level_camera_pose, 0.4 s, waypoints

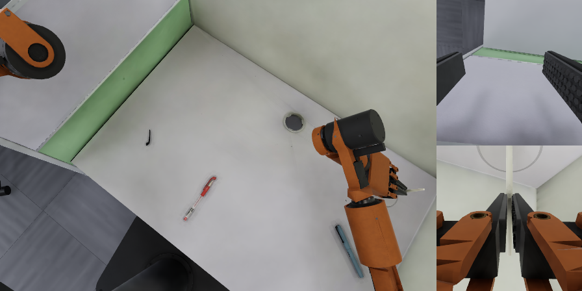R 431 662 74, 76 62 -19, 23 2 97, 4. L -451 407 312, -3 100 0, 47 1 88, 72. Camera 807, 0 96 27, 100 0 0
R608665268576562481523502597004 L387602328497600500547501588072

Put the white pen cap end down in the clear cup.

R607675269576562481522503597000
